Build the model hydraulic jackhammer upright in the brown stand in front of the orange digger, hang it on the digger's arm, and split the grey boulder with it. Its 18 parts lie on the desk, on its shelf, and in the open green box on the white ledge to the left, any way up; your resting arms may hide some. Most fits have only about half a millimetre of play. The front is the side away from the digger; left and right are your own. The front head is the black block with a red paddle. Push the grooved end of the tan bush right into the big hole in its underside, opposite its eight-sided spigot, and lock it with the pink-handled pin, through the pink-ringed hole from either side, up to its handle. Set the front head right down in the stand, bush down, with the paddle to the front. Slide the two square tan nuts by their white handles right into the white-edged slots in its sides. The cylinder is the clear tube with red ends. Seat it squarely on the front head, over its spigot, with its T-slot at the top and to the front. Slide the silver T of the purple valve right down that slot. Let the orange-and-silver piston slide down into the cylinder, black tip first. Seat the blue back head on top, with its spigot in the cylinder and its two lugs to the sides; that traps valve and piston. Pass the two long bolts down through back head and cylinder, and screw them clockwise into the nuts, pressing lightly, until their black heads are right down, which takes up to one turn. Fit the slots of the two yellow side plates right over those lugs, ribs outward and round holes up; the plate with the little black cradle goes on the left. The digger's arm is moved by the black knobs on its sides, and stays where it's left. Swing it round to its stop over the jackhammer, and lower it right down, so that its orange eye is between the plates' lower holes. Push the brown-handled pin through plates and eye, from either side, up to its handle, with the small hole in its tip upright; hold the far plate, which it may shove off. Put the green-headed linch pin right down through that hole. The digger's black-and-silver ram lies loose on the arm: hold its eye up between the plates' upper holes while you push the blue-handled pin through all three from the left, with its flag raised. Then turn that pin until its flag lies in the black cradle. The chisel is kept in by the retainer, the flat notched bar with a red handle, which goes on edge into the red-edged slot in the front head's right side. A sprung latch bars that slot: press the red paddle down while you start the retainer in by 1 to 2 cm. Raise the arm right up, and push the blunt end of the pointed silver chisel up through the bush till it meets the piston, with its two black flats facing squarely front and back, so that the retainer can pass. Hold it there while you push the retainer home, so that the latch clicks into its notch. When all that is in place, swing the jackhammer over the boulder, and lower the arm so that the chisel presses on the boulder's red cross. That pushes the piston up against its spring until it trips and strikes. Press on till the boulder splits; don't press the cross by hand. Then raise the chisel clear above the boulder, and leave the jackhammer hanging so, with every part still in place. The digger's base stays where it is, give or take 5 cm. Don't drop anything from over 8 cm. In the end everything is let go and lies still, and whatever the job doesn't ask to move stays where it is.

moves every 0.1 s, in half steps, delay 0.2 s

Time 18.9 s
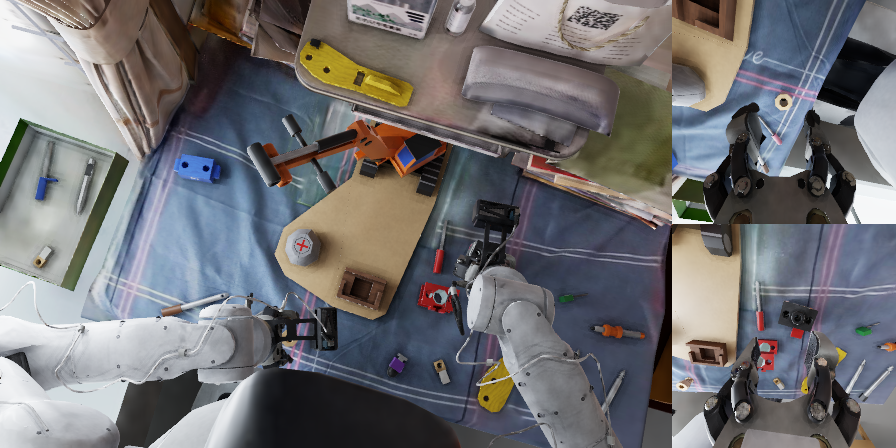C580 R563771278506595532598500480066e595719189 L479781245526597501505500400056e384713237

R523508514478518504510
R525506513484514503506 Le501494516
R514502507490508502500 Le502492518
R509504506490508502510e511476526
R509506504487510505510e508472531
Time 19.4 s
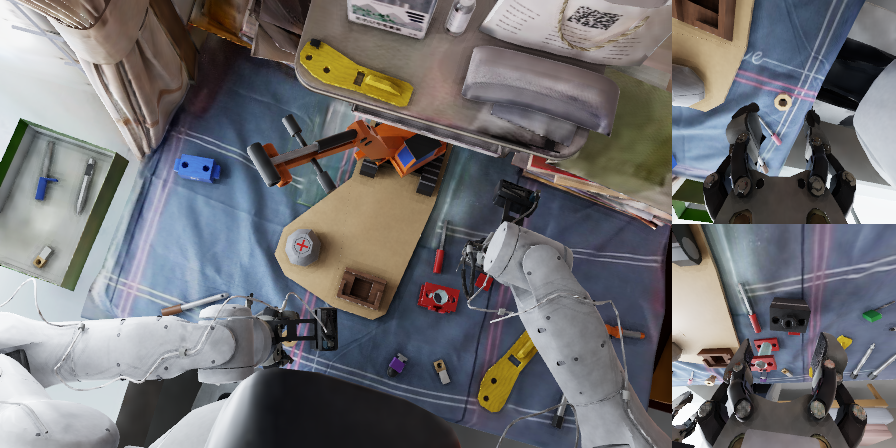C580 R567774281503599512593502464083e598712202 L479781244526596501505500400056e384712238

R520506508486512503506
R518504509486512503500
R507502505492508502500 Le502496512
R505498505 Le502496512
hold
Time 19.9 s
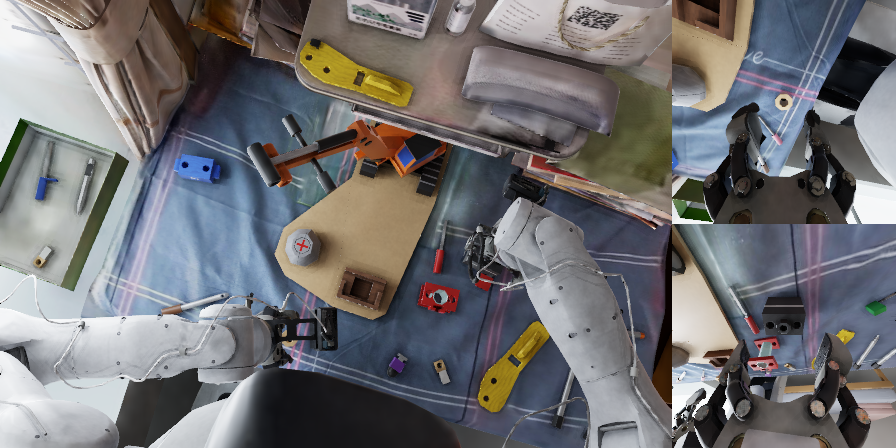C580 R569776282499600500590501456093e599707209 L479781245526597501505500400056e384712239

hold
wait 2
Re514476507
Re526450517
R508498500e529434521
R511498502e525430523
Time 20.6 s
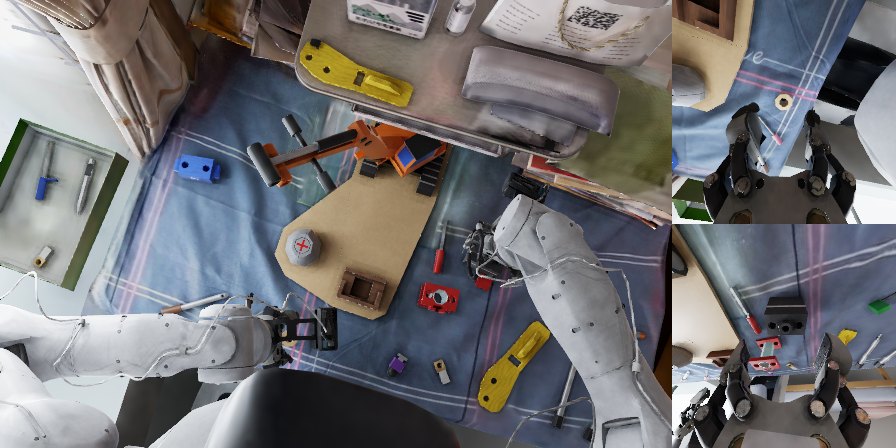C580 R568776282498600500589501455093e601704211 L479781245526597501505500400056e384711240

R511496502e519430525
R513496502e513430526
R511496502e509428527
R509496502e504428530
R507496503e496430531
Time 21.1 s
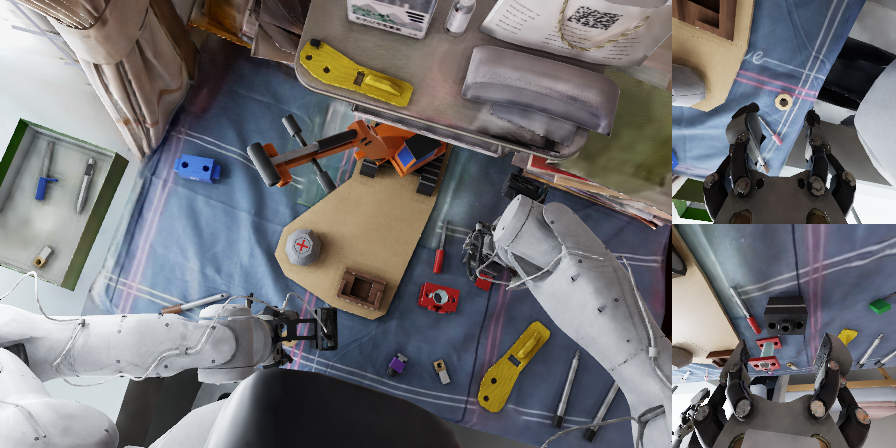C580 R568776282498600499589501454093e605687217 L479781245526597501505500400056e384711240

R509496502e492432532
R509496502e486432531
R507496503e480434533
R507496503e474436534
R507496503e472440532
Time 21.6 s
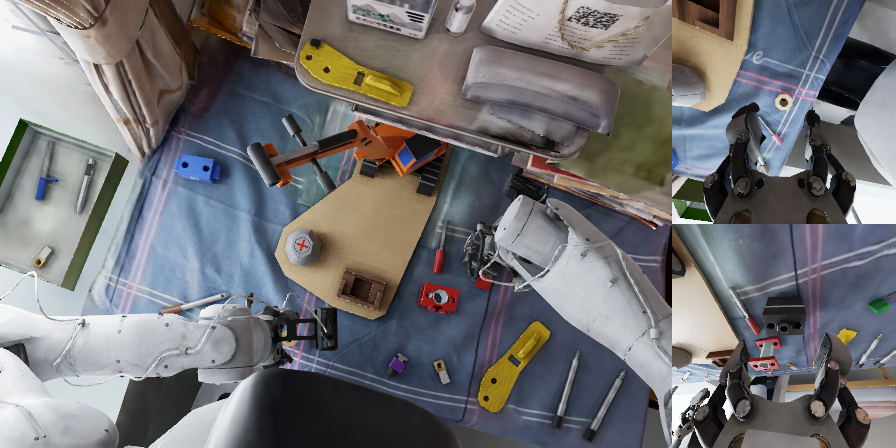C580 R569776282498600499589501454093e604671224 L479781245526597501505500400056e384711240

R507496503
R506498501
hold
hold
hold
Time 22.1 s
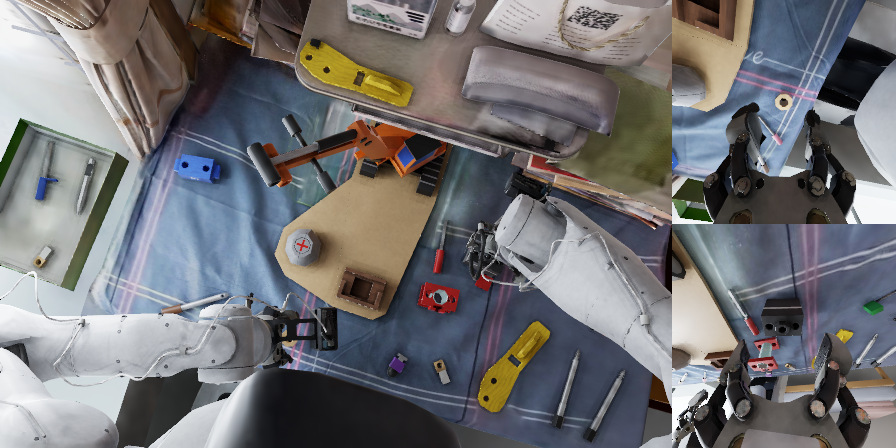C580 R570775282500600500589500455093e600662230 L479781245526597501505500400056e384711240

R498518500500498502492 L502522498500498500492
R498530500500498502492 L502540498500496500492
R500534500500498498495 L501544494498496502494
R500524500 L501530494
R500520500 L501524496
R500518500e488502511 L499522496
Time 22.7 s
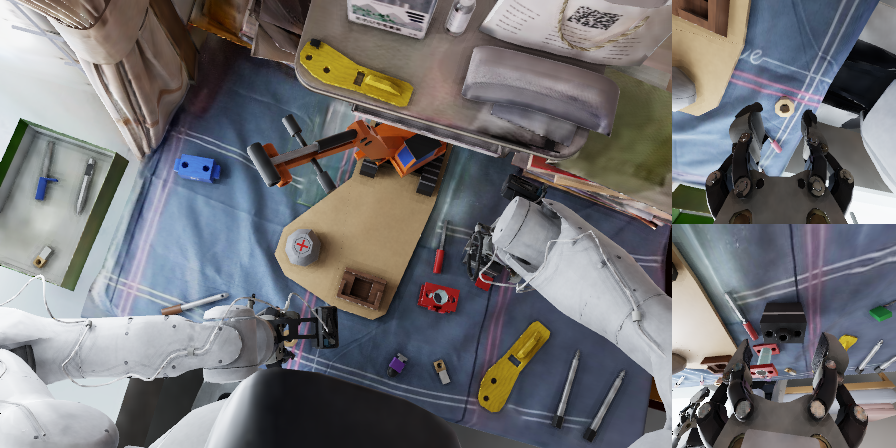C580 R569780282500600500590500456086e599664231 L480787245526597502507500400048e385713239

R500518500e488500513 L499522496
R502514500 L501518496
R502514502 L501510496
R500516500 L501504496
R500516500 L501500496
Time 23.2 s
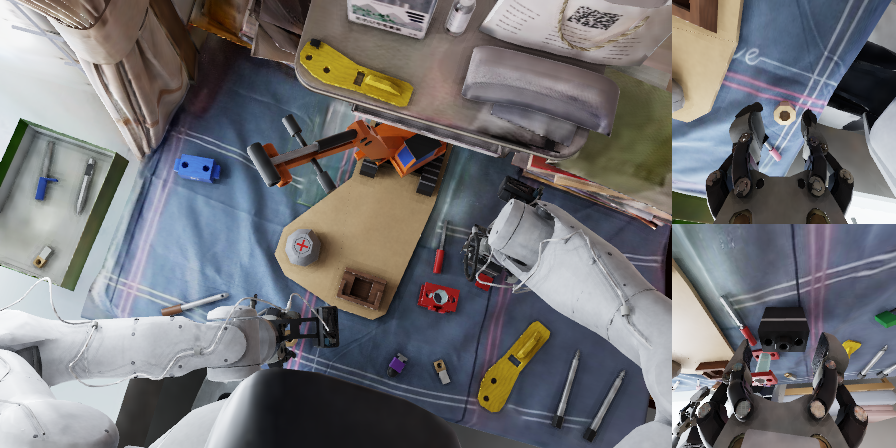C580 R569784282500600500590500456086e597666233 L480792245525597502508500400048e386714239

R500512498 L501500496
R500508498 L501500496
L501500496
L501500496
hold
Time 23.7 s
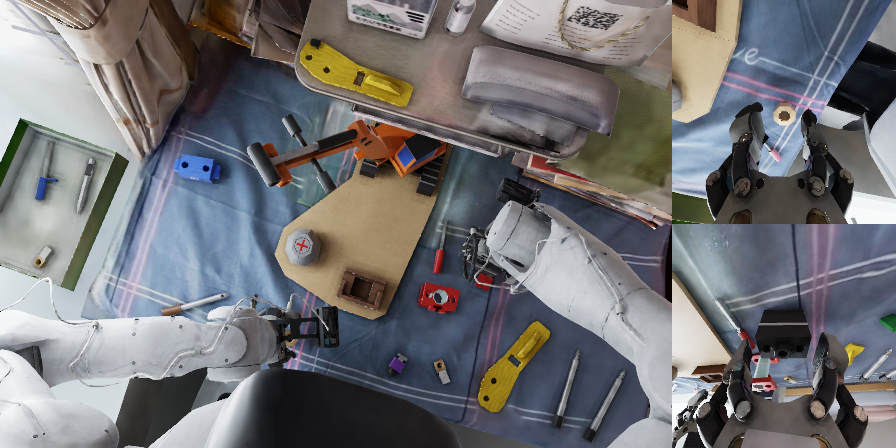C580 R569787282500600500590500456086e596667234 L480792245525597502508500400048e386714239

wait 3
R500500500500500502460 L500500500500500500460
R500500500500500502460 L500500500500500500460
R502500500498500500460 L500500500500500500464
R502500500498500500460 L500500500500500500472
R502500500500500498460 L500500500500500500472
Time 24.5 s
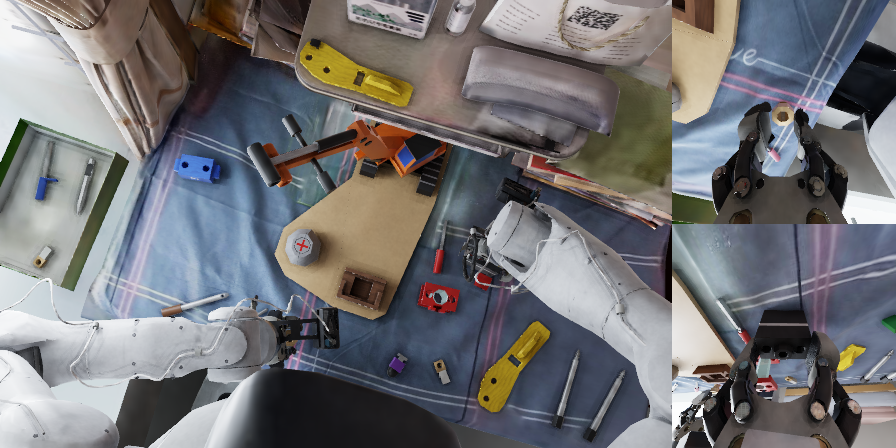C580 R569787282499600500590501456068e596667234 L480792244526597502508500400028e386714238

R502500500500500500460 L500500500500500500472
hold
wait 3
Le501486526
Le504474552
L497500505e507464566
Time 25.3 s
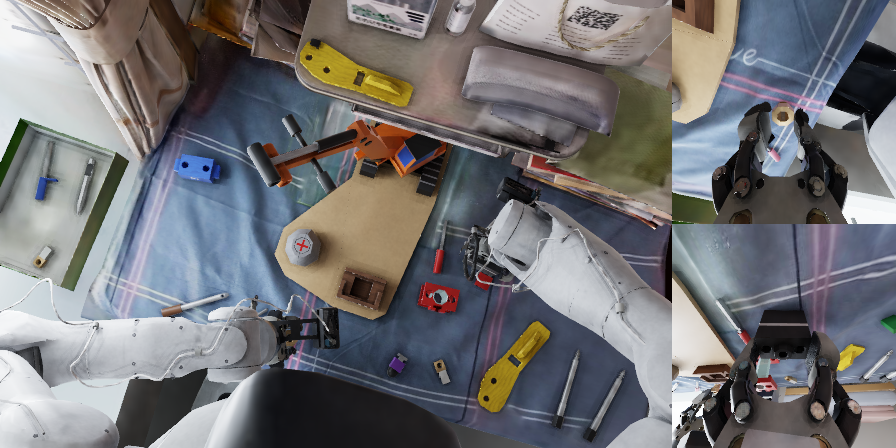C580 R569787282499600500590501456068e596667234 L480792244526597502508500400028e387713240

L497500507e511462567
L497500507e515460566
L495500507e519460564
L496500509e522458561
L498500509e528458560
